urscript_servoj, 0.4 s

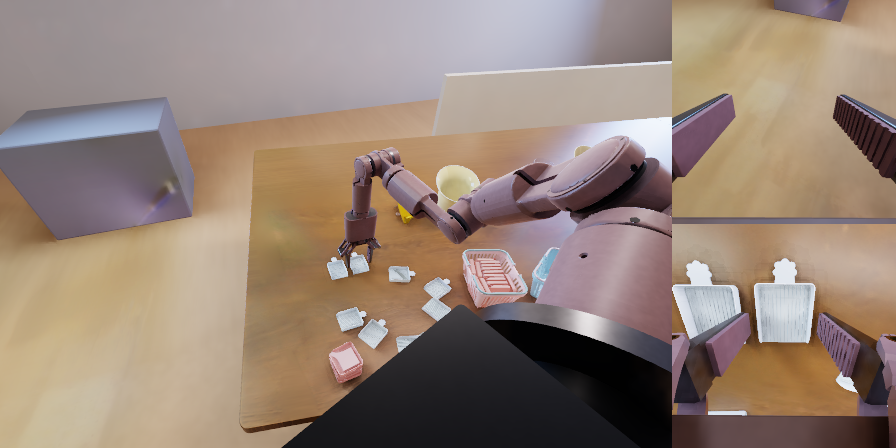R joints -60 64 100 -56 26 93 12, 536 -483 24, -1 -1 -100, -34 -94 1, 61. L joints -82 -99 95 -98 20 43 -25, 584 433 33, 75 -1 -67, -2 -100 -1, 81. Torso joints 135. Base. Head -37 41. Camera 48 -37 753, 60 -45 -66, -60 -80 0
servoj([-1.0491, 1.1129, 1.7422, -0.9830, 0.4459, 1.6313, 0.2102]) # right
rq_move(65) # right
servoj([-1.4306, -1.7237, 1.6649, -1.7125, 0.3438, 0.7446, -0.4361]) # left
rq_move(0) # left
set_torso([0.135])
set_base([0.000, 0.000, 0.0000])
set_head([-0.6485, 0.7194])

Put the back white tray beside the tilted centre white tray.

servoj([-1.0834, 1.1046, 1.7916, -1.0959, 0.4423, 1.7186, 0.3963]) # right
rq_move(50) # right
set_base([0.000, 0.000, 0.0004])
set_head([-0.6458, 0.7200])
